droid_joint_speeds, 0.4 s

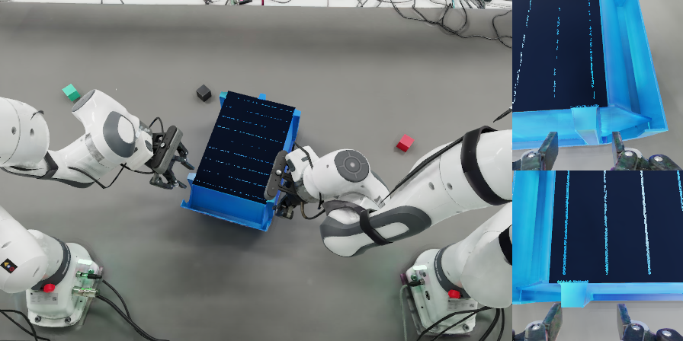R joints 49 -1 21 -158 14 178 -17, 180 -72 131, 12 35 -93, 96 -27 2, 52. L joints -38 -8 -7 -159 -71 148 126, 241 192 128, -16 -53 -84, -95 30 -1, 52. Camera -188 -18 1174, 40 1 -92, 2 -100 0

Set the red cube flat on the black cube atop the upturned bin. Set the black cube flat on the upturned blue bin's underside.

[0.02, -0.21, 0.03, -0.09, 0.31, -0.12, -0.22, 0.25, 0.07, -0.15, 0.04, -0.06, 0.21, -0.09, -0.14, 0.25]
